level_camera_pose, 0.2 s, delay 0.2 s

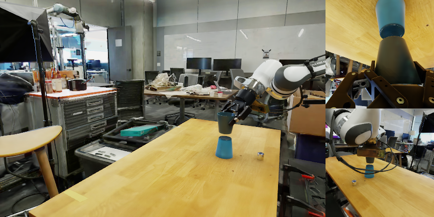R 272 244 871, -65 72 -23, 33 -1 -95, 74. Camera 400, 0 21 98, 100 0 0
R568561468435572477533499405074

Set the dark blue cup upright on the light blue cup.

R568561468434572477532499405033
